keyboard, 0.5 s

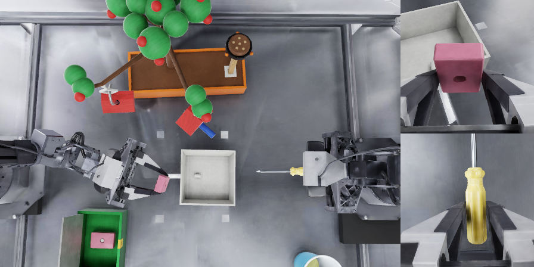R 245 707 18, -34 94 1, 0 0 100, 18. L -80 791 -7, 88 38 -29, -33 4 -94, 38. Camera 883, 2 99 14, 100 -2 0

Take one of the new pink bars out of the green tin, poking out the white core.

R> x15 L> a23 f44 w1 e2 j3 x12
